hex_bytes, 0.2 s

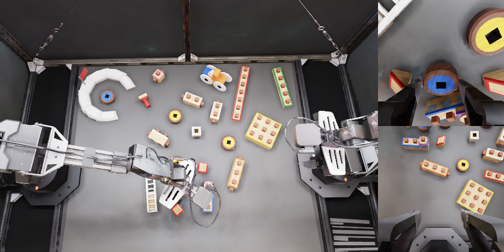R 284 691 156, -41 91 0, -3 -1 100, 56. L -20 892 80, 22 97 -14, 52 0 85, 51. Camera 925, -1 95 31, 100 1 0

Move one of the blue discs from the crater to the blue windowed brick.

8008008008008008000007FE801809803806800D16
